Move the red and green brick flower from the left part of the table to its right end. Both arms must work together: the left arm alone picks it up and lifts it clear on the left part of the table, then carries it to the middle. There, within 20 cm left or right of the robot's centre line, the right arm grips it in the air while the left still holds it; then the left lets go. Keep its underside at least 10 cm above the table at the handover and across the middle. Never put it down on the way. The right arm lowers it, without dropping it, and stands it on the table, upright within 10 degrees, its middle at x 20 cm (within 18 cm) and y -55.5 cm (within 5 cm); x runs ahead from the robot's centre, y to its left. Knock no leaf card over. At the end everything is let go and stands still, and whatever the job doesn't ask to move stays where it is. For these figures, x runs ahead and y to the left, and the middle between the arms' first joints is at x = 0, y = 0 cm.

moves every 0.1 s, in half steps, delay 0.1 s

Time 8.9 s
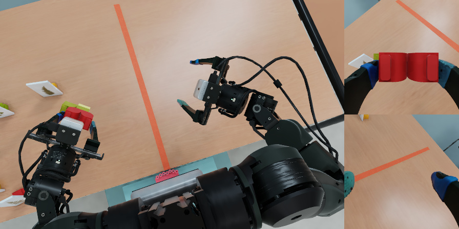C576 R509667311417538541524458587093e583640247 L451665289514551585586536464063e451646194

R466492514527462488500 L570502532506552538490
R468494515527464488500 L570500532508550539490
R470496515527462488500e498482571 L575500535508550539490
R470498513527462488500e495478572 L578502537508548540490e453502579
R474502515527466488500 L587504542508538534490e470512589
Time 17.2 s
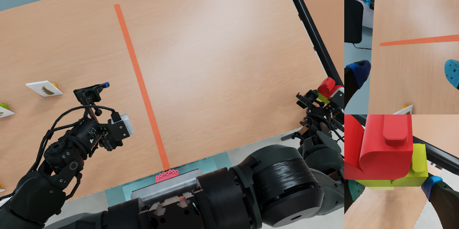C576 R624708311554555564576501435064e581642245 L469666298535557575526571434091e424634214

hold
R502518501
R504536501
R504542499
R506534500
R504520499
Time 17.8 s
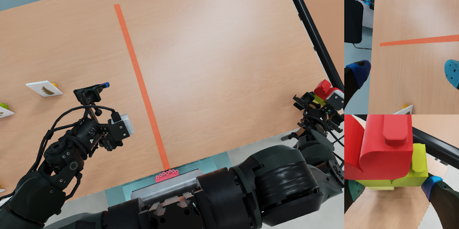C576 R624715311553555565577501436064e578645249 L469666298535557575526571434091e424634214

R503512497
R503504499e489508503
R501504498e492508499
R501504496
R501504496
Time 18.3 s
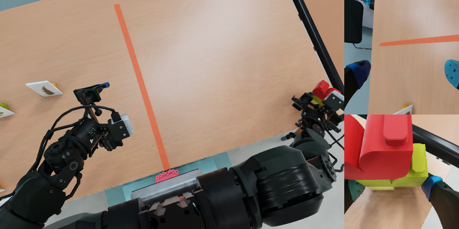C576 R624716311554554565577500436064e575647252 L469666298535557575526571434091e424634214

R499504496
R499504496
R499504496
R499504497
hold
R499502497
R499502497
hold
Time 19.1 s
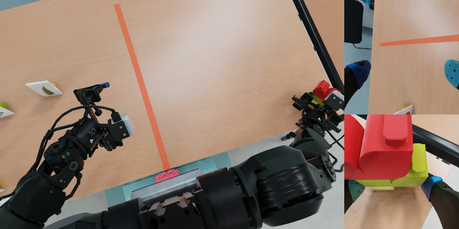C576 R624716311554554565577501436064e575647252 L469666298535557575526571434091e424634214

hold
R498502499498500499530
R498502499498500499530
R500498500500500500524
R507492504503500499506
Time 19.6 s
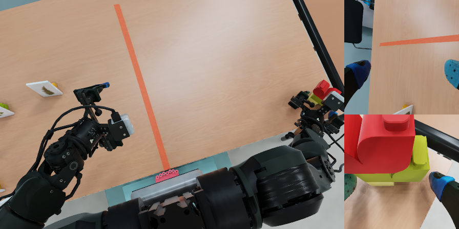C576 R624718311553556563576500436091e575647251 L469666298535557575526571434091e424634214

R505494504
R503496503
R504496501
R498492493
R491486489
R479476474
R468468464
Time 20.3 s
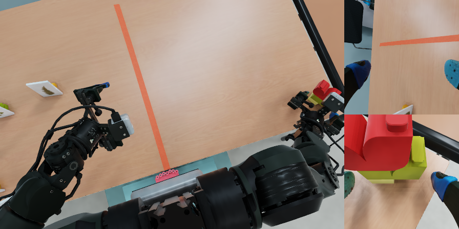C576 R622715308554555564576500435092e577645245 L469666298535557575526571434091e424634214

R461466460
R461468460
R472476470e490490446
R482484479e485498463
R492492491
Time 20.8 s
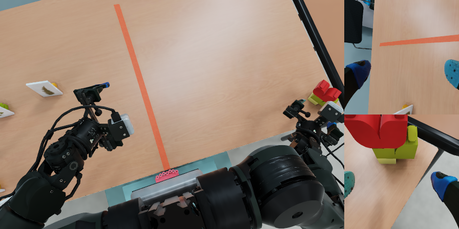C576 R615708300553555564577500436092e579641232 L469666298535557575526571434091e424634214

R499498497
hold
hold
hold
hold
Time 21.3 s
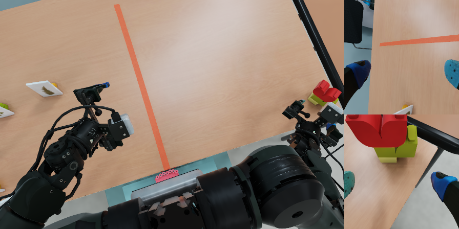C576 R615707300553555564577501436092e578641230 L469666298535557575526571434091e424634214

hold
hold
hold
hold
hold
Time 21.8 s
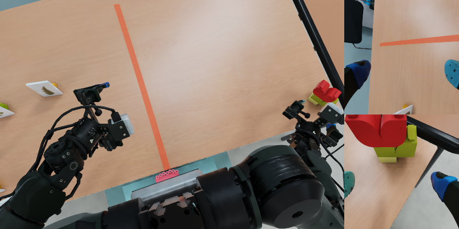C576 R615707300553555564577501436092e578641230 L469666298535557575526571434091e424634214

hold
hold
hold
hold
hold
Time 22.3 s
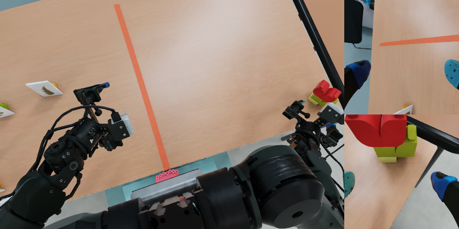C576 R615707300553555564577501436092e578641230 L469666298535557575526571434091e424634214

done
